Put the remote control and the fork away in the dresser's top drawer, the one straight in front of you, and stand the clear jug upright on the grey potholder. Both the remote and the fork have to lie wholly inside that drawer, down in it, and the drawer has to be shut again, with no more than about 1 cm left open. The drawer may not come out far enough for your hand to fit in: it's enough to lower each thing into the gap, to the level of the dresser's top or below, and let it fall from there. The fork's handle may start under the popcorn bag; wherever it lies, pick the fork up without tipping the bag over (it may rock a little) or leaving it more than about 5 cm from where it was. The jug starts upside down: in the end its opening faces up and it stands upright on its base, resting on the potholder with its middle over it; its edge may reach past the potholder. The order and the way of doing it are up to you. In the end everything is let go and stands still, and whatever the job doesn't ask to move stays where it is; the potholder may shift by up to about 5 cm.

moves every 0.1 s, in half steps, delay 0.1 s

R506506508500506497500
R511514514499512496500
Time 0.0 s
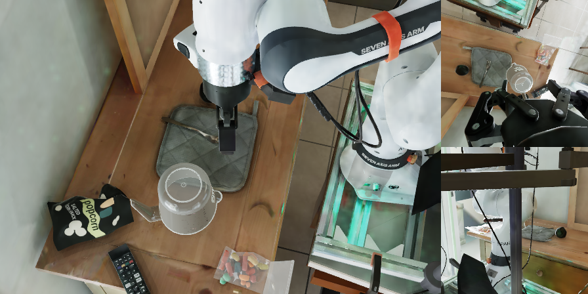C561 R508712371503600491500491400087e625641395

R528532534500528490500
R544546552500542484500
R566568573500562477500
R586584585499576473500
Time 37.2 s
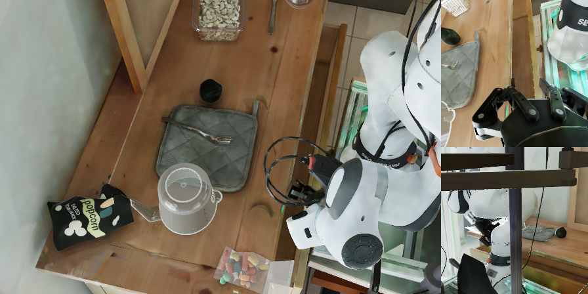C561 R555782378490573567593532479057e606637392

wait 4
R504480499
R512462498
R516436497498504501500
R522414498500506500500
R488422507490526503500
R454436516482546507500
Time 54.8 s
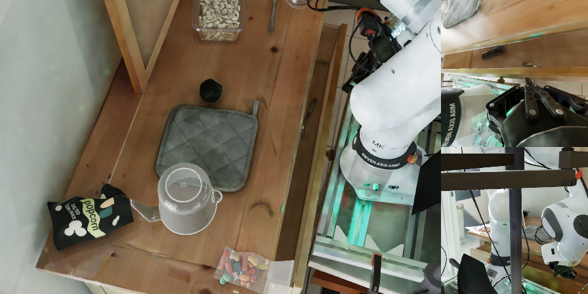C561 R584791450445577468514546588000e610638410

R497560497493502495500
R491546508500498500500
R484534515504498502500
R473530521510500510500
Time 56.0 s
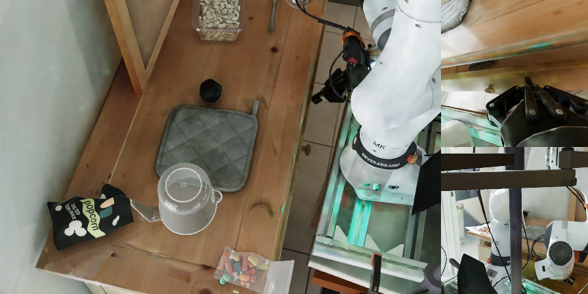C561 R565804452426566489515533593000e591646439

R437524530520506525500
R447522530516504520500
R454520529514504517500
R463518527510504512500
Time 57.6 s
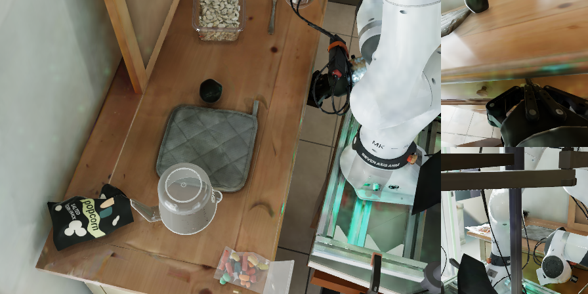C561 R551807456416554500515524596000e583654451

R493504513
R492502512
R490502510
R492500509
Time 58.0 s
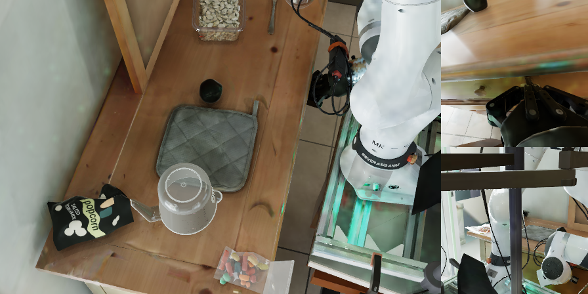C561 R551808456416554501516524596000e583655452

R491498508
R489496506
R489496506
R489496506
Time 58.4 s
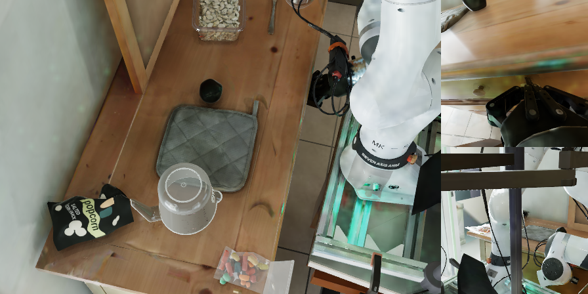C561 R551809457415553501516523596000e583656453

R509490505
R528484506
R555472507494496499500
R582460506488492494500
R605442503476488483500
R614426501466484474500
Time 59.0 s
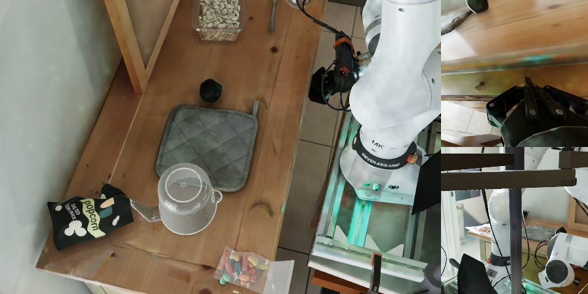C561 R556807458415553496512526596000e586654451

R602398495471472464500
R582376490479462458500
R552362479494448464500
R527358470507438471500
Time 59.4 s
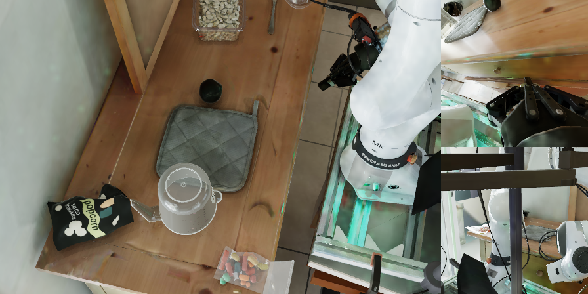C561 R572794457427561470497541591000e595644435

R509382457517430489500
R499406444518426503500
R482434430510420512500
R474452423506414513500
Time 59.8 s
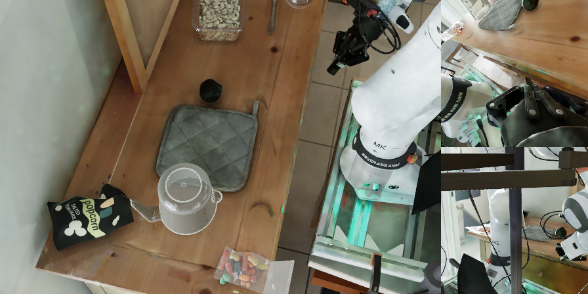C561 R573775453445567450465536586000e607637412

R457464424504408515500
R444468427503404516500
R428470427503404516500
R420472426504404517500
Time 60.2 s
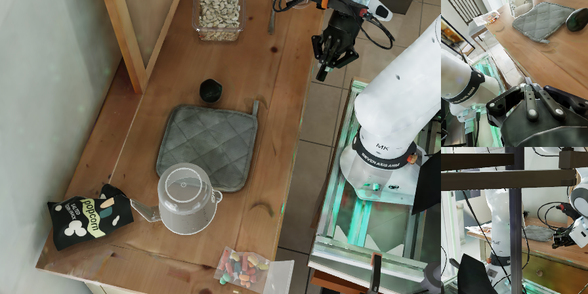C561 R562768441466563430427529562000e606637409

R410472423504404517500
R399470422505406519500
R391466421506408521540
R386464422509410521540
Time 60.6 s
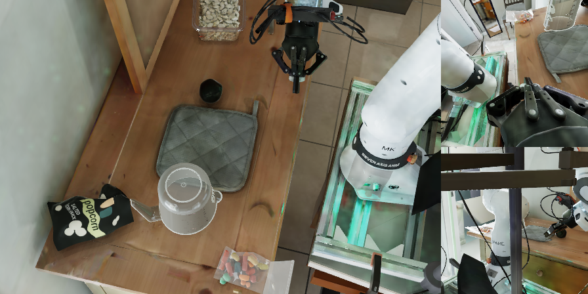C561 R546762428497563422404519519001e599637410

R385458423512410524540
R383454425514412524533
R383452427516414526524
R381450429517414527514
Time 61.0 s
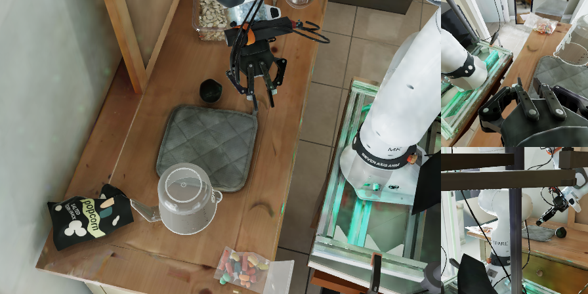C561 R527755412525569432404507473036e592637407

R381452434517414527505
R381454441518412526500
R378460447518412526500
R373464451517412527500
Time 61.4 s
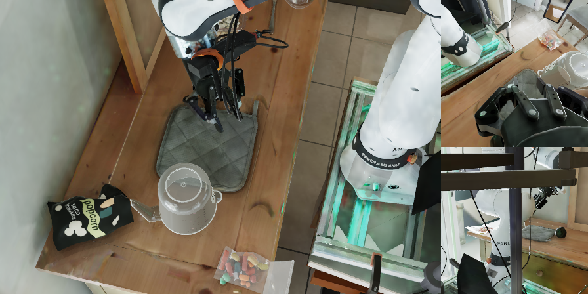C561 R508746395539579452426496433046e585637404

R366470448515412529500
R362476447513412528500
R360488438513412528500
R361498429513414528500
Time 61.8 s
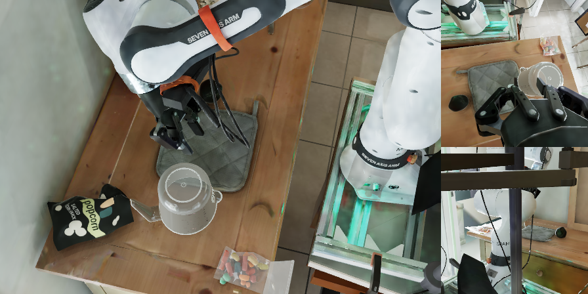C561 R490740380541588476464491407046e575639401

R370512425516420526500
R376522422516426526500
R394526439516442523500
R408526456513454520500
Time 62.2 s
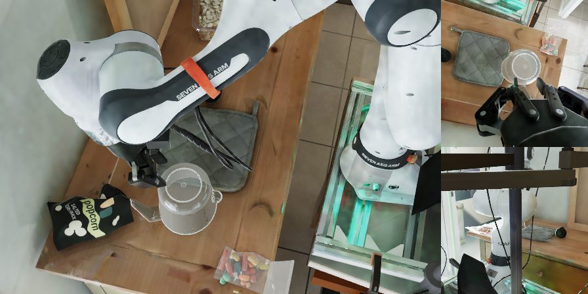C561 R476741363536593496506494400046e563644396

R429518485511470517500
R441512506508482514500
R452504523507490512500
R459502533508496509500
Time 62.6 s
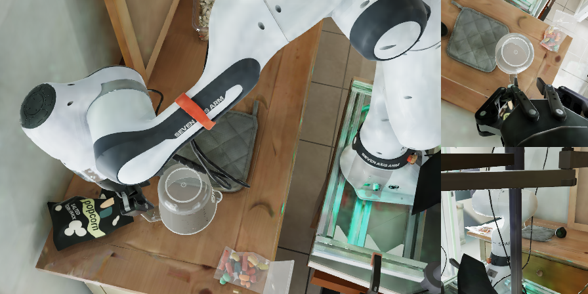C561 R470743355532595504522496403046e556648393

R465500533508498509500
R469502532508498509500
R472502533508498509500
R472502533506498508500
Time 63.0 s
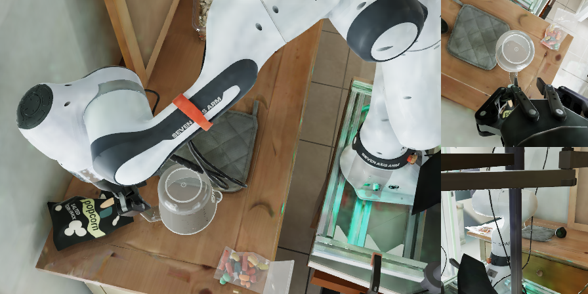C561 R468743355532595504523497403046e556648393

R476502527505500506500
R482502519
R490502510
R496502501
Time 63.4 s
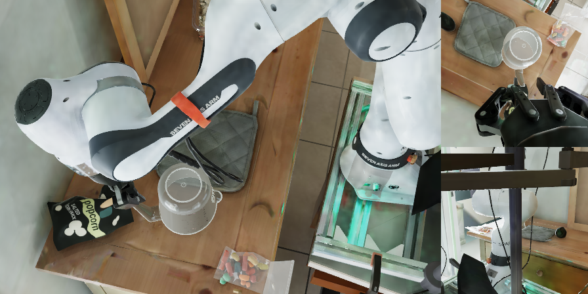C561 R465743359529595507523500403046e555648393

hold
hold
hold
hold
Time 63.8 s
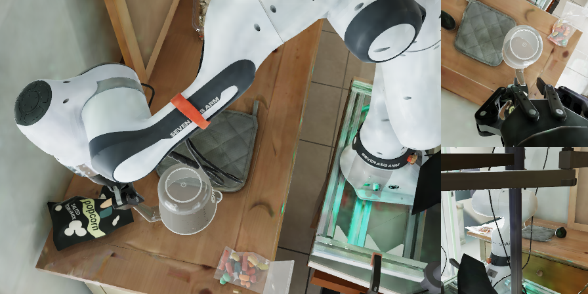C561 R465743358529596507524500403046e555648393

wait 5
R500518500
R500534500
R498562501
R501584502
R505596503
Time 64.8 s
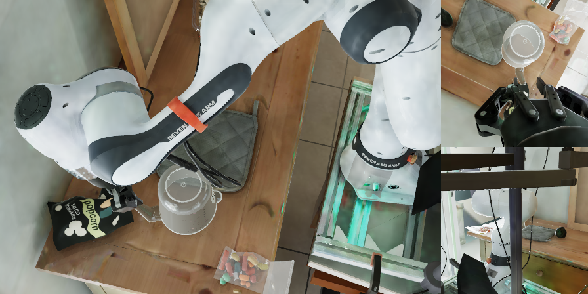C561 R464749358528596507524500403046e553650393

R508596504
R508580504
R510564502
R510548502
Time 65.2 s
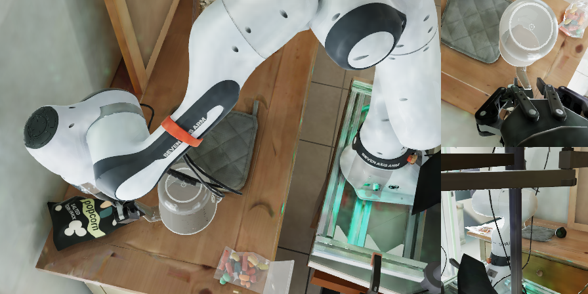C561 R463762358529595507524499403046e549653392

R511538504
R511524504
R511514504
R511506504
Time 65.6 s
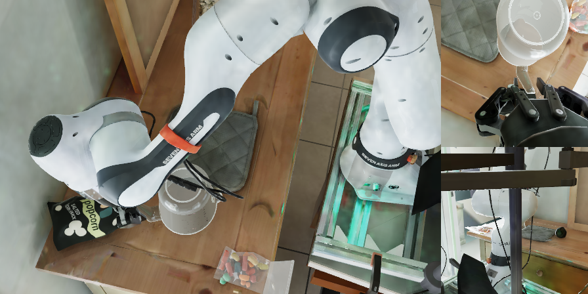C561 R463767358529595506524499403046e547654392

R510502502
R510500502
R508498504
R508496504
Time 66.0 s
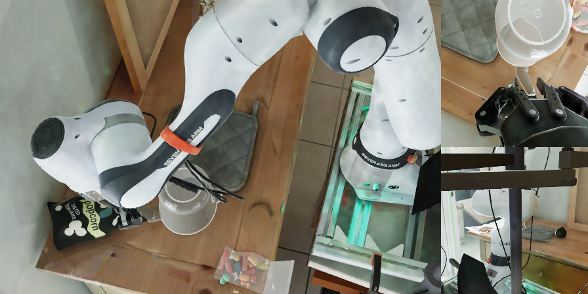C561 R464768358529595507524500403046e547654392

R505494503
R504494502
R501496502
hold
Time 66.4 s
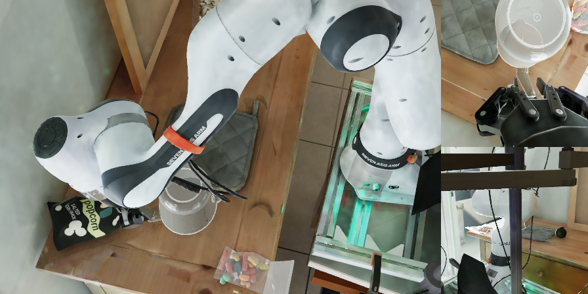C561 R465768359529596507523500403046e548653392

hold
hold
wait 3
R499502498500502500460
R499502498500502500460
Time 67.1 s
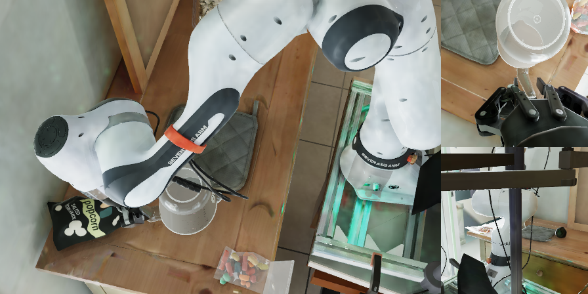C561 R465768359529596507523500403044e548653392

R499502498500502500460
R499502498500500500468
R499502498500500500478
R499502498500500500483
